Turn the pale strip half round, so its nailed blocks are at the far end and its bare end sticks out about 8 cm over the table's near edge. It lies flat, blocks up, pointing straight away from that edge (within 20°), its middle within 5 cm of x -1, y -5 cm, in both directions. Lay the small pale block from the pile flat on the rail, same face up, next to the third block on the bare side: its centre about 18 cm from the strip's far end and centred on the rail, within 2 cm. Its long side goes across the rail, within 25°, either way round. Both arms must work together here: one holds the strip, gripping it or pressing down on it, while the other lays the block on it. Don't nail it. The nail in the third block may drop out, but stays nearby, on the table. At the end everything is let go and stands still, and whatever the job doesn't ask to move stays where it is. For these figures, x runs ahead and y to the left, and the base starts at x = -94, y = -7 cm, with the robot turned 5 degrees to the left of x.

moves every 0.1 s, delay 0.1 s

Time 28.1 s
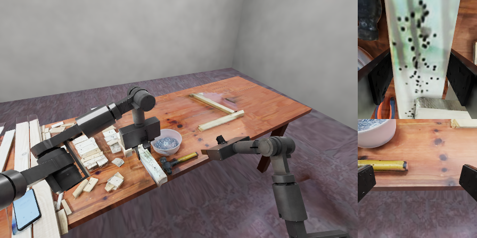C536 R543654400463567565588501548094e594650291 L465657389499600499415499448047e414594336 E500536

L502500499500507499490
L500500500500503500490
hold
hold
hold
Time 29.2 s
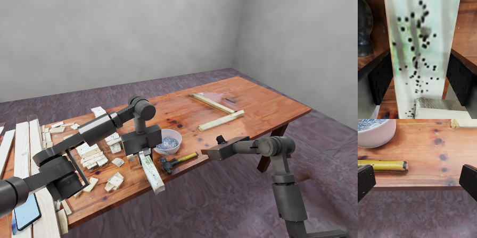C536 R543654400463567565588501548094e594650291 L465670389500600499412500453047e414601333 E500536

L500524499e505516493
L501516499
L500510500
L500506500
L500504500
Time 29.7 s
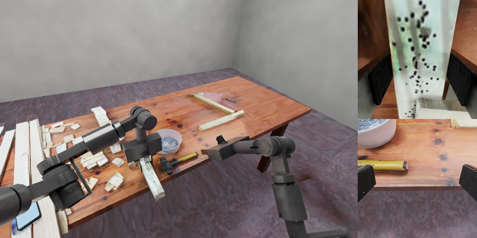C536 R543654400463567565588501548094e594650291 L465678389500600499412499453047e415606331 E500536

L501504500
hold
hold
hold
hold
L500499500500500500522
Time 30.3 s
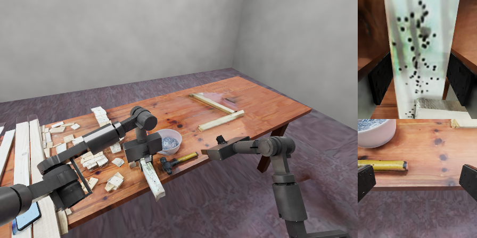C536 R543654400463567565588501548094e594650291 L465678390500600500412500453047e415606331 E500536

L500499500500500500522
L500500500500500500516
hold
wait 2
R498500498 L500493500
R495500496 L500486500
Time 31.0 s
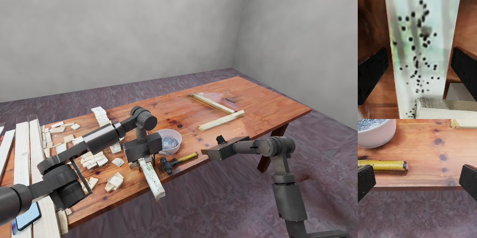C536 R543654400463567565587501548094e593650290 L465678390500600499412499453068e415605332 E500536

R489502491 L500478500
R484503486 L500471500
R477505480499500500488 L498473499500496500500
R471505476499500500488 L497477498500493500500
R468506473500500500493 L492488495500484500500
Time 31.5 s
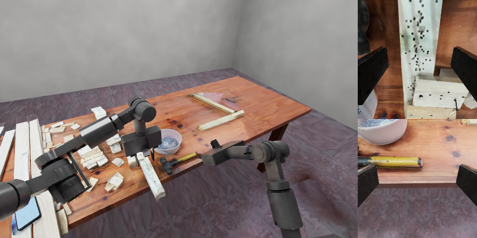C535 R531649391463567564587501549084e586646285 L462659388499600500414499448068e412597331 E500536

R467507472 L488496493500476500500
R466507472 L484500489500468500512
R466506472 L480501487500461500512
R466506471500501500500 L477501485500459500500
R466506471e490503488 L476501483500458500500
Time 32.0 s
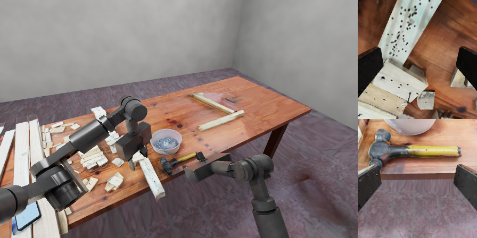C535 R514653376464568564588501548081e576649275 L454656383500600500463500407080e407604328 E500536

R466506472e494502491 L476501483500458500500
R468506473 L476501483500458500500
R468505473 L476501483500458500500
R466506471500501500500 L476501483499458500500e495521486
R468505473e491499495 L478501484499458500500e498519486
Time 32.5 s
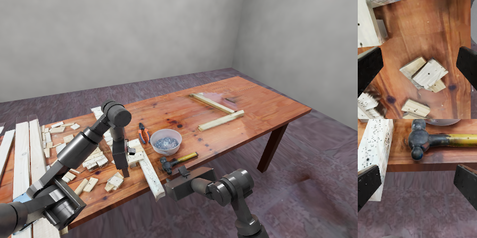C535 R496656362465567565588501547081e570650267 L441657374499600500542500409080e405617320 E500536

R469505474e496499501 L478501485500459500500
R476505480 L482501487500465500500
R480503483 L485501489500470500500
R487502489e499498505 L491500493500480500500
R492501493e504498512 L495500495500488500500
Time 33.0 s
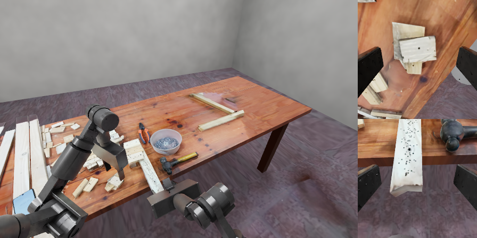C535 R483658351464567565588501547081e566650265 L432657368499600499586500450080e406624314 E500536

R497500498 L498500498500494500500e495500500
Le493499501
hold
hold
hold
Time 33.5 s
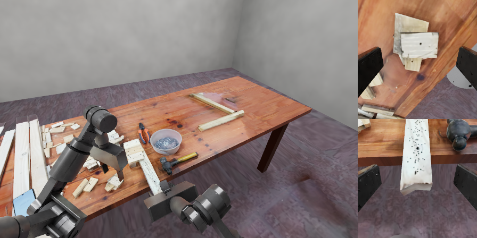C535 R483658350465567565588501547081e567650267 L431657367499600499589501455080e405626313 E500536

R499502502 L500504500
R498504504 L500509500500501499500
R495508508 L500515500
R493512512e506495519 L499519500
R492513514e508494523 L499519500
R494514516 L500519500
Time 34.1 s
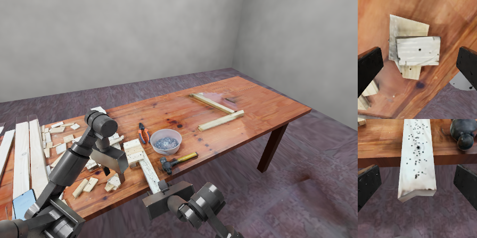C535 R480664355465567565588501547081e568649271 L432664368501600500589499454080e404628311 E500536

R493513514 L500513500
R492513514 L500507500e493501499
R494509510e502494515 L500504500e494500500
R497505506e505495516 L499503500
R499501504
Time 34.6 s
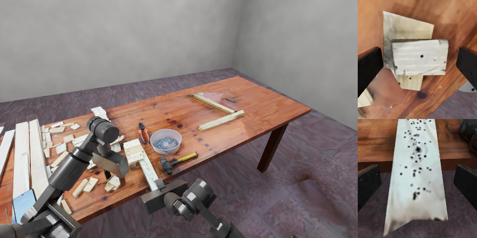C535 R477669361465567565588501547081e569647276 L431669368500600500589500454080e402630310 E500536

hold
hold
hold
R500500500500500499460 L500500500500500500460
R500500500500500499460 L500500500500500500460
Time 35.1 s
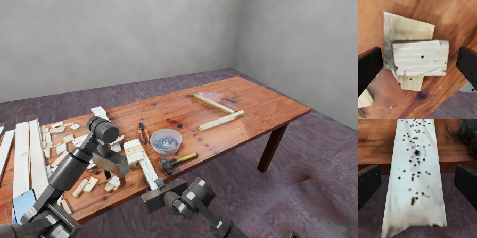C535 R477670361465567565588500547062e570647278 L431669368500600500589500454062e402630310 E500536

R500500500500500500460 L500500500500500500460
R500500500500500500460 L500500500500500500460
R500500500500500500460 L500500500500500500460
R500499500500500500460 L500500500500500500460
L500495500
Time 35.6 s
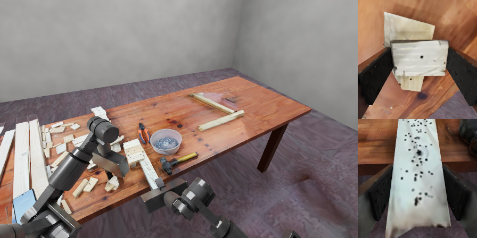C535 R477670361465567565588500547046e570646278 L431669368500600500589500454056e402629310 E500536

L500490500
L502483501500499500490
Re505497509 L504478502500497500490
Re506496512 L513479509500488500490
L521481516500479500490
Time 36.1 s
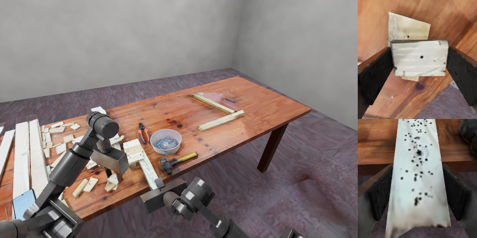C535 R477670361465567565588500547046e571646280 L434662368500600499592500462056e406625313 E500536

L529487523500474500490
L534494526500471500490e529477514
L537497527501471500490e527475514
Re506495512 L536498528501471500490
Re506495513 L535498526500471500490
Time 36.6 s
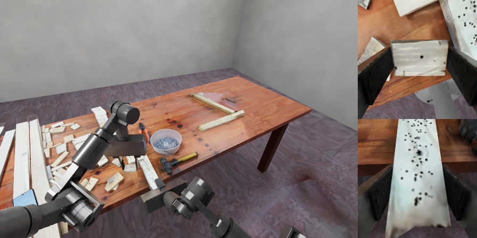C535 R477670361465567565588501547046e571646281 L451659382500600499599500515056e421614320 E500536

L533498524500472500490
L523498517501481500490e509476511
L514498511501488500490e497483510
L504499505500494500490
Re503496508 L502499502
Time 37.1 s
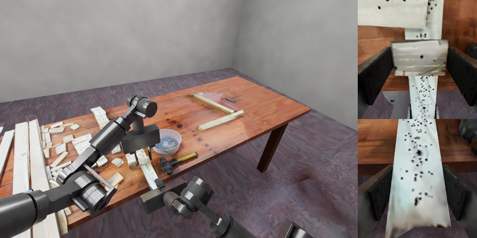C535 R477670361465567565588500547046e573645283 L461659390500600500588500547056e429604324 E500536

Re503497507
hold
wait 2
L500502499
L500505499
L500509500500499500490
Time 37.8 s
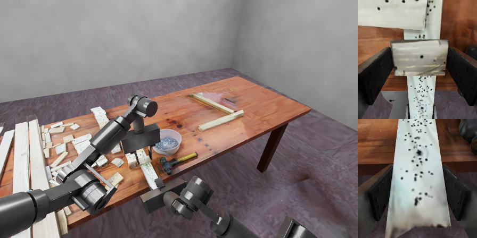C535 R477670361465567565588500547046e573644285 L461659390500600500588500547056e428603325 E500536

L500511500e488500504
L500509499e485499505
L498507500
L499505500
L501504500
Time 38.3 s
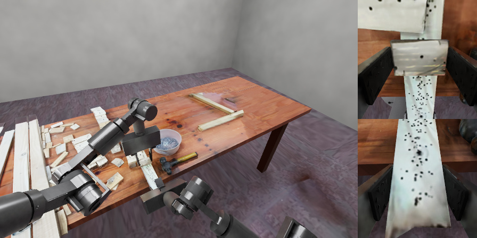C535 R477670361465567565588500547046e574644285 L461663390500600500588500547056e424604325 E500536

Le493496504
Le493496504
hold
hold
hold
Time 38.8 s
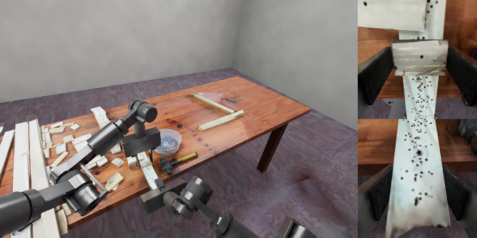C535 R477670361465567565588500547046e574644285 L461664390500600500588500547056e423604326 E500536

L500499500499499500525
L499499500499499500525
L499499500500500500517
hold
hold
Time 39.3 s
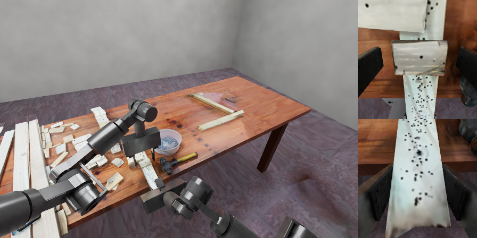C535 R477670361465567565588500547046e574644285 L461664390500600500588500548081e423603326 E500536

hold
L500496500
L500491500
R500500500500500500535 L500482500
R500500500500500500535 L500475500e492486508
R500500500500500500526e503496508 L500472500e490483510
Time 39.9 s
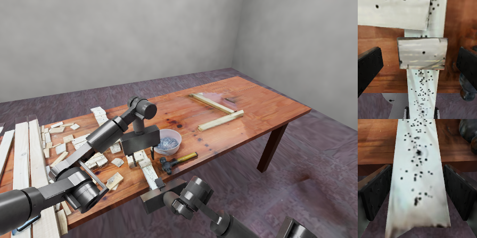C535 R477670361465567565588501547077e574644285 L461658389500600499588501548081e422600327 E500536

Re504495509 L499472501
R504493495 L500474501
R506488488 L500477500
R510481481 L500486500
R513476476 L500494501e492493504
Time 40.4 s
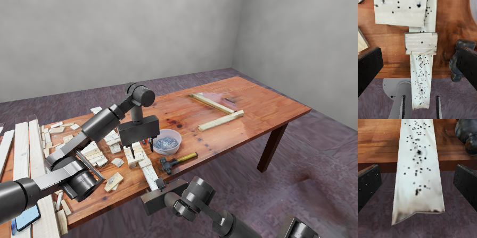C535 R479664356465567565588501547080e575644286 L461646390499600499588501548081e421594331 E500536

R511480479 Le491495504
R508485484
R504492491e503496508
R501498497e503496508
hold
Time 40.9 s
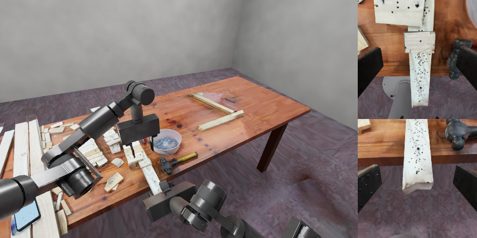C535 R483657350465567566589501547080e576644286 L461646390500600499588501548081e419592331 E500536

hold
hold
hold
hold
hold
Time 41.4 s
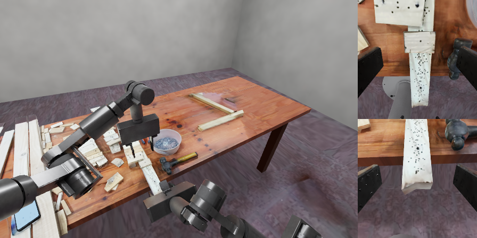C535 R483658350465567565588501547080e577644287 L461646390500600499588501548081e419592331 E500536

hold
hold
hold
hold
hold
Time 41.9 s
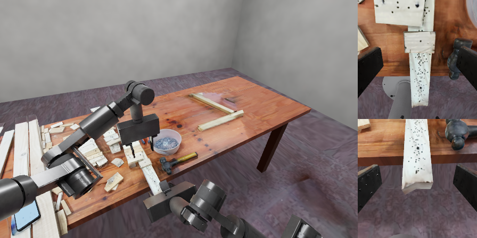C535 R483658350465567565588501547080e577644287 L461646390500600499588501548081e419592331 E500536

hold
hold
hold
hold
hold
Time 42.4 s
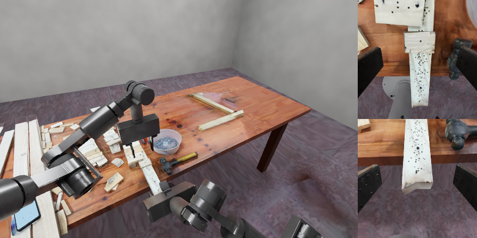C535 R483658350465567565588501547080e577644287 L461646390500600499588501548081e419592331 E500536

done
